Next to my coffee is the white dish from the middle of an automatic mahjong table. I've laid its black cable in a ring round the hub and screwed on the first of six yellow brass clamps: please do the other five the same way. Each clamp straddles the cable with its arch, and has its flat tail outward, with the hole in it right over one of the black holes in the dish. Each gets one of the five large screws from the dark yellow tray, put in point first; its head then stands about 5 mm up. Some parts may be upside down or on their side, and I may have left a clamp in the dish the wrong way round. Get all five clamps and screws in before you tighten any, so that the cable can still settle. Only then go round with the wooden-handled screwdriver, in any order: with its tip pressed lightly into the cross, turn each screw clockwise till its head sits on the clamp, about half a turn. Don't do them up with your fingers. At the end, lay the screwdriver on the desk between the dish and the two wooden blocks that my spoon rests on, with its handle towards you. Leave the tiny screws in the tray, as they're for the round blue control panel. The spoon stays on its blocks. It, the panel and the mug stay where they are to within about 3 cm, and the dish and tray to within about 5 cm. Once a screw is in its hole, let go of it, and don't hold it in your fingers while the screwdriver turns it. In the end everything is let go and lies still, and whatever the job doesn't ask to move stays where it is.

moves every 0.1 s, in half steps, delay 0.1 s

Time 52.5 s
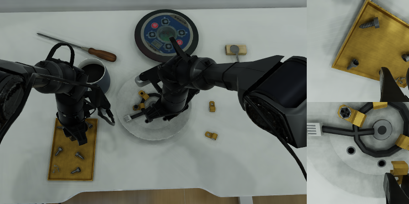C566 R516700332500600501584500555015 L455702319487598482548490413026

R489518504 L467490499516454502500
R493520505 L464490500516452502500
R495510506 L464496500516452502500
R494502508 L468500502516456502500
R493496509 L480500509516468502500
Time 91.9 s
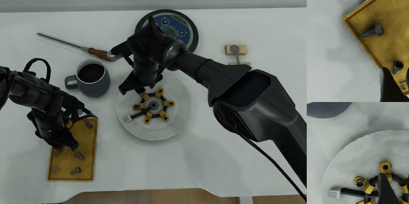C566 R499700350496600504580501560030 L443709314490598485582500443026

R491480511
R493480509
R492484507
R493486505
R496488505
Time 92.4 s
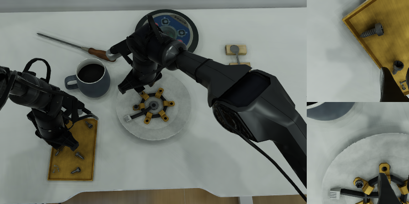C566 R498699351496600505579500561030 L443709314490598485582500443026

R498492503
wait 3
R500514500
R501526498
R501524498
R501532496
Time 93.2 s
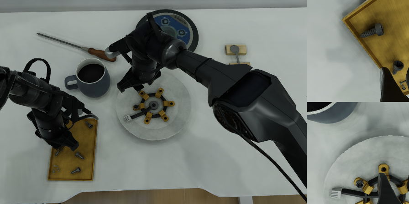C566 R498698352495600506579500561030 L443709314490598485582500443026

R501538496
R502542494
R502536494
R501530498
R502526497
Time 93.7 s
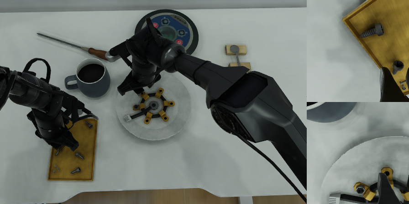C566 R498702352496600506579500561030 L443709314490598485582500443026

R502528497
R501526498
R502528497
R501528498
R501522498
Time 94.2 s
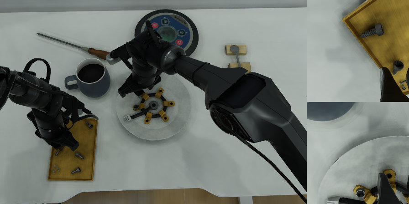C566 R498704351496600506579500561030 L443709314490598485582500443026

R501518498
R500516500
R501516498
R501516498
R501512498
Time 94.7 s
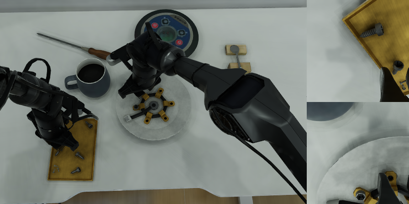C566 R498705351496600506579500561030 L443709314490598485582500443026

R501508498
R501504498
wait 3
R500502500
R499504502
R499504502500500500478
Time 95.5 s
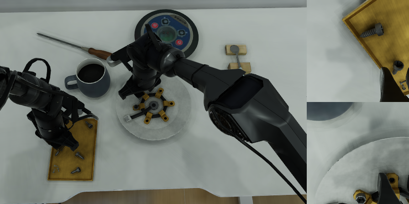C566 R498707351496600505579500562030 L443709314490598485582500443026

R499500502500500500478
R500500500500500500489
R500500500500502500494
R500500500500502500494
R500500500500500500494
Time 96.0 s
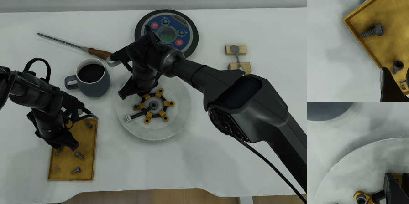C566 R498707351496600506579500561015 L443709314490598485582500443026

hold
hold
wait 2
R500500500500500500514
R500500500500500500512
R500500500500500500507
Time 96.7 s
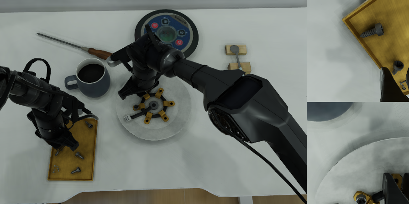C566 R498707351496600506579500561026 L443709314490598485582500443026

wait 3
R500494500
R500490500
R500482500
R500474500
R522458497489500507500
R544446496480498515500
R567454492473498527500
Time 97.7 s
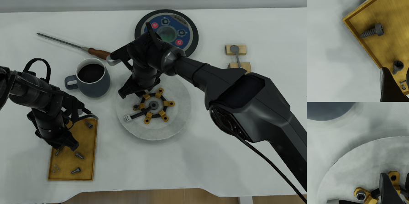C566 R499703350493600502578504562026 L443709314490598485582500443026

R585468499471502533500
R563482501479502527500
R557484502484504530500
R562482499485508534500
R547482496489506530500
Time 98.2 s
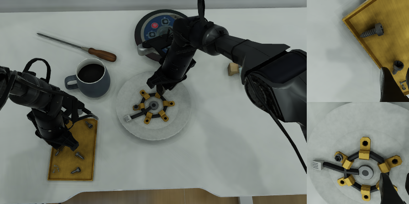C566 R514699349474595485576530557026 L443709314490598485582500443026

R557482505494512531500
R566480504495516535500
R553480501498514529500
R562482506502520530500
R569480506504524531500
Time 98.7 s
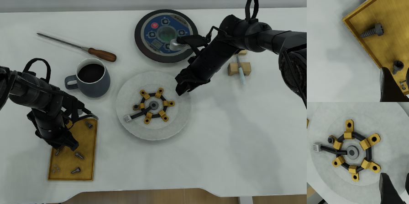C566 R527698349454588485575547547026 L443709314490598485582500443026

R556482504504518527500
R562482509508524522500
R563480507512526520500
R559480503511524519500
R553484507512522514500
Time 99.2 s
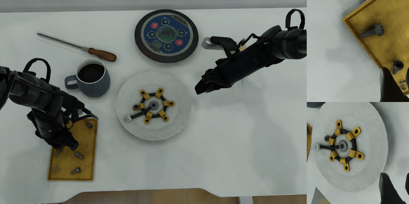C566 R539696349440580497573557537026 L443709314490598485582500443026

R546484506513520510500
R539486505512518507500
R533486503509514507500
R528488504508512506500
R523488503506510505500
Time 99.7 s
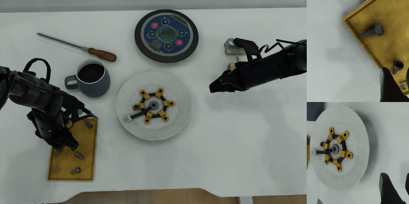C566 R547695349436577508574558533026 L443709314490598485582500443026

R519488502505510504500
R513494503503506502500
R509500502
R507504501
R506504499
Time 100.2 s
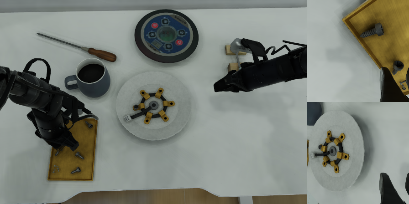C566 R549695350436576512575558532026 L443709314490598485582500443026

R506502499
R504500498
R504500498
R504500498
R504500498
R502500497
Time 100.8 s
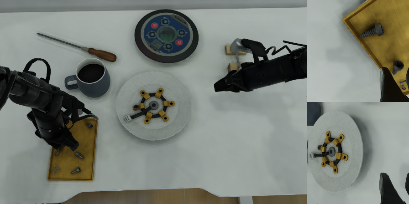C566 R549695350436576512575558532026 L443709314490598485582500443026

R501500496
R501500496
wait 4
L506506499500502500500
L510512500500504500500
L513514500
L514520498500504500500
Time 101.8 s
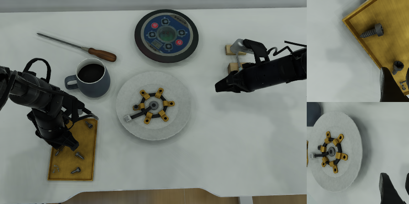C566 R549695350436576512575558531026 L443710314490598485582500443026

L512522497
L508518499
L506518499
L506520499
L506518499
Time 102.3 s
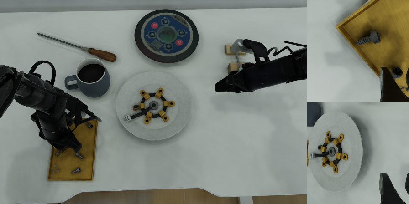C566 R549695350436576512575558531026 L444712314489598485582500442026

L506512499
L506508499
L504508498
L504508498
L504508498
L504506498
hold
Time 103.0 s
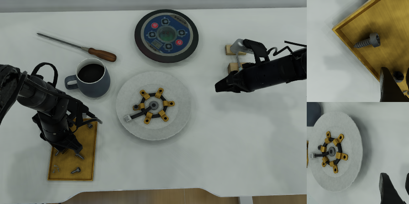C566 R549695350436576512575558531026 L445714314489598485581500442026

hold
hold
hold
hold
hold
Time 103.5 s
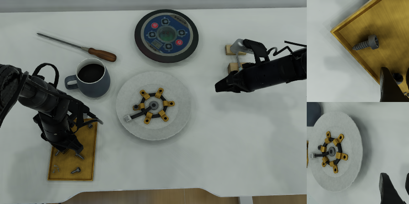C566 R549695350436576512575558531026 L445714314489598485581500442026

hold
L500500500500502500481
L500500500500502500481
L500500500500502500492
hold
hold
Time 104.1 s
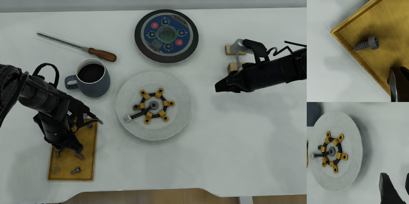C566 R549695350436576512575558531026 L445714314489598485581500441004

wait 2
L500452500
L498404499
L512394502505494494500
L527408501508488486500
L547448505516482477500
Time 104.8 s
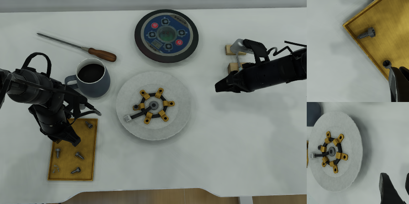C566 R549695350436576512575558531026 L447700317492599490582501442004

L561474510522478472500
L573488520529478470500
L582490532536478470500
L585488537540480475500
L587488538541482481500
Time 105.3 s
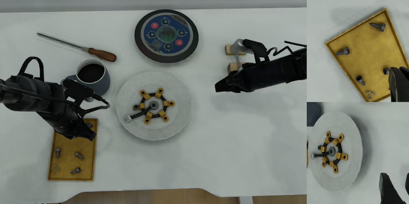C566 R549695350436576512575558531026 L461697320511599508588494453004

L568488531531486486500
L565488531531484486500
L568492531532482485500
L559494526527484486500
L561496526527484486500
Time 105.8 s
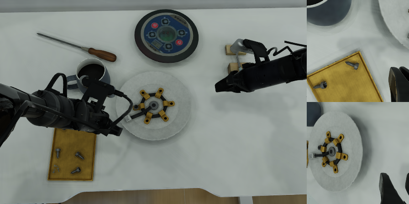C566 R549695350436576512575558531026 L477696327518593533591496458004

L564498528530484485500
L557498525527486488500
L560494530532484489500
L567492535537484491500
L555490534533486493500
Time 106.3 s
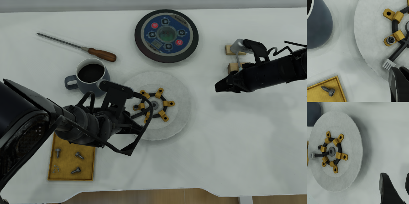C566 R549695350436576512575558531026 L490696331522583551593497465004

L557488535535486497500
L561488538538482497500
L548490530531486499500
L548488530534482499500
L551490533537478499500
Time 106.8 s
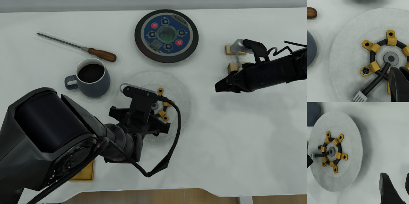C566 R549695350436576512575558531026 L503696336519569570596504471004

L559488534541474500500
L555486531540474498500
L535488523530478498500
L525488520525478497500
L521490519522478497500
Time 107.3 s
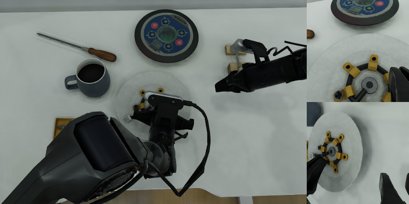C566 R549695350436576512575558531026 L514695341509550586599508486004

L519490518521480496500
L514492514518482496500
L508492509512488497500
L502498507507490498500
L501504506506494499500
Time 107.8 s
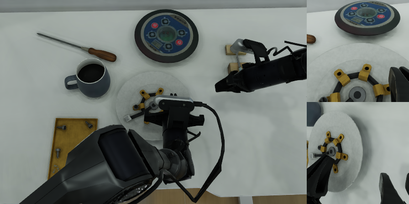C566 R549695350436576512575558531026 L518695343501541591600507495004

L499506504504494498500
L498508503
L498508503
L498504503
L498500503
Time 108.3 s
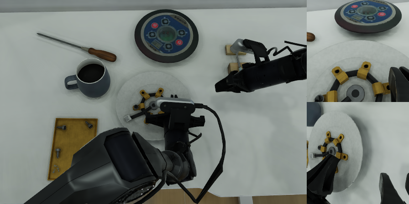C566 R549695350436576512575558531026 L518698344500540592600507497004

L498496503
L496494505
L496492505
L496492502
L496494502
L498496503
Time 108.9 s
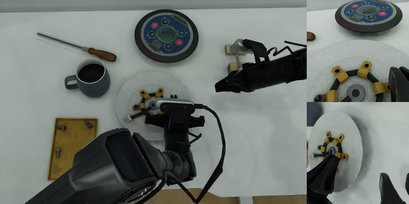C566 R549695350436576512575558531026 L518698344500539592600507497004

L499496502
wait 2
L495492493492510491500
L493486487482520481500
L489486481473526473500
L491486480469526468500
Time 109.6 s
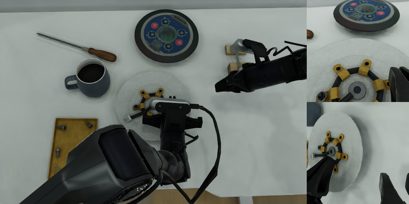C566 R549695350436576512575558531026 L517696342509545589600498491004

L489488478466522468505
L489490476464520469505
L490490471461518469500
L486490469460516470500
L483490466458512472500
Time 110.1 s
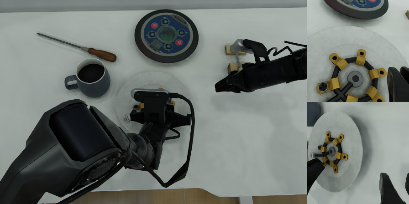C566 R549695350436576512575558531026 L514693338531560574594471483008

L482490465456510475500
L479488463452510480505
L474486459451510484505
L469484452451508494505
L463482447452508503500
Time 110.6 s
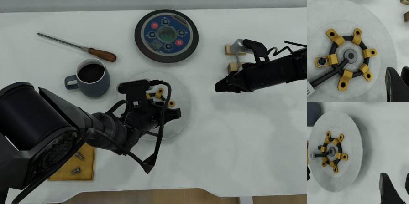C566 R549695350436576512575558531026 L511689332546573552587451492014

L455478441460506522505
L444476438467506535500
L443478440477506545505
L451480443482506545500
L460482458490504538500
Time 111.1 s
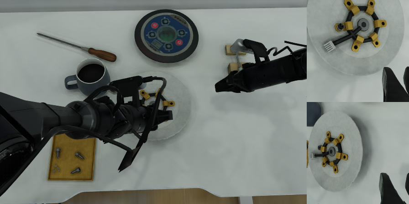C566 R549695350436576512575558531026 L503683322534588534593464498021

L465482470500506536500
L470484476505506532500
L474484482509504530500
L477486487509504525500
L479486491511504522500
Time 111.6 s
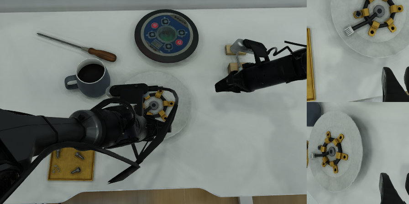C566 R549695350436576512575558531026 L499680316516593533599484495021

L479486491513504523500
L477488490514504521500
L473490489514504524500
L475492493511502519500
L480494497507500513500
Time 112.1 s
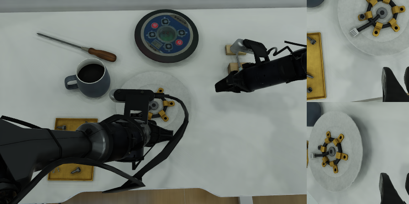C566 R549695350436576512575558531026 L498678313507591540599496491021

L483496499504500508500
L483498499502500507500
L483498499501500508500
L484498500501500508500
L487498500502502507500
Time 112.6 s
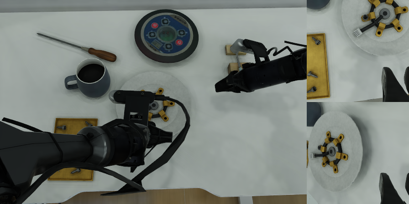C566 R549695350436576512575558531026 L496677313505591541600498492021

L493500499
hold
hold
hold
L500460500
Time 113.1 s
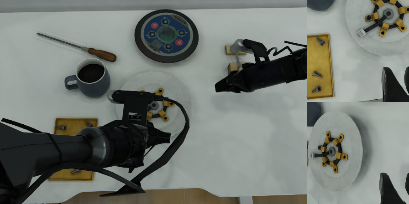C566 R549695350436576512575558531026 L496677313504591542600500491021

L500422500
L501392498
L504382498
L504384495
L504388495
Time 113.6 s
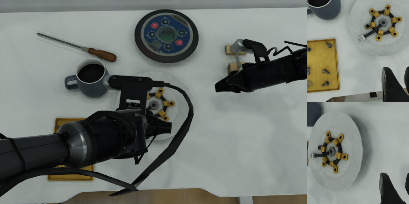C566 R549695350436576512575558531026 L495657314503590543600501491021

L507424491
L510460487
L514486486
L516492487
L517492488
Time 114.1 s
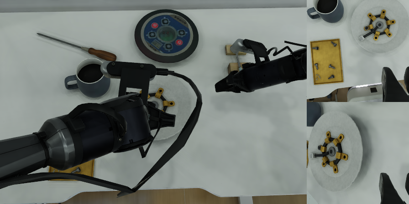C566 R549695350436576512575558531026 L496648311502591542599503489021

L513492493499496494500
L510494497499496494500
L509494502499496494500
L509494502
L509494502
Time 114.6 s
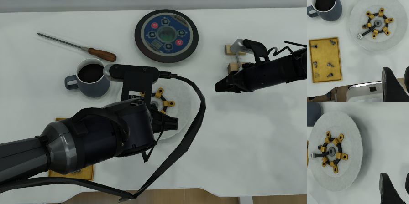C566 R549695350436576512575558531026 L497648310502591542599502489021

L509494502
L506496502
L504498501
hold
hold
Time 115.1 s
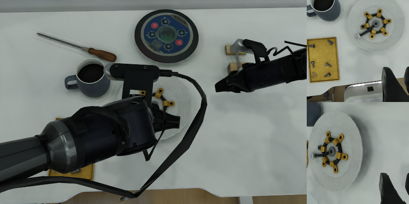C566 R549695350436576512575558531026 L498647311504591542600500491021

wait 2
L480524499491494498500
L463548499480486497500
L456554498477486497500
L453562498475484496500
L451570497475480496500
L460562496480484497500
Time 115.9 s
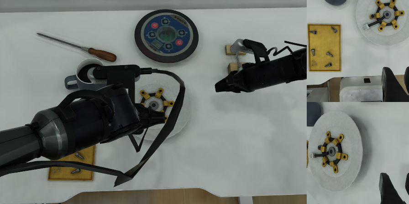C566 R549695350436576512575558531026 L490656310503596529600496504021

L457566494477480497500
L451570494475478496500
L461558495480482497500
L458562495479478494500
L454566494478474493500
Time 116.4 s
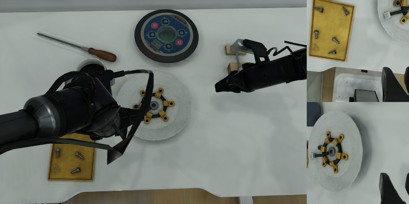C566 R549695350436576512575558531026 L481666310502599516598495520021

L464554494484480495500
L459558493482478496500
L457564494481474495500
L448574492478466493500
L443578491476462491500
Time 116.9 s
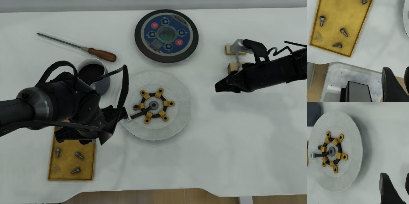C566 R549695350436576512575558531026 L472678309505600503591494540021

L443576491478462493500
L445576492479460494500
L445576489481460495500
L445574489484460495500
L462552490490474497500
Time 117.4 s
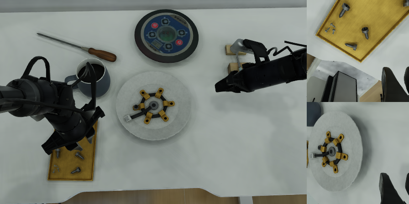C566 R549695350436576512575558531026 L461692308511599492575497566021

L467550490491478498500
L472550490493480499500
L470552489490480500500
L473542489493484499500
L483536489494492501500
